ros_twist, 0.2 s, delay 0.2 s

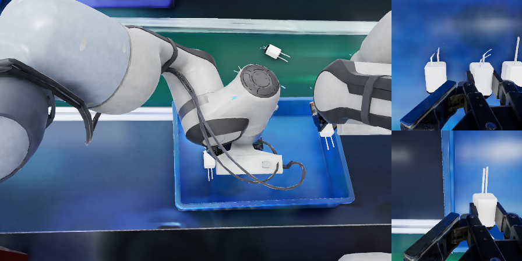R 370 -352 141, 0 0 -100, -2 100 0, 27. L 335 -134 36, 0 1 -100, -3 100 1, 27. Camera 0 7 857, 45 -6 -89, -3 -100 5

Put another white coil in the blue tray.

right_twist: {linear: {x: 0.000, y: 0.000, z: 0.000}, angular: {x: 0.00, y: 0.00, z: 0.00}}
right_gripper: {position: 0.000}
left_twist: {linear: {x: 0.002, y: 0.001, z: -0.003}, angular: {x: 0.00, y: 0.00, z: 0.00}}
left_gripper: {position: 0.000}
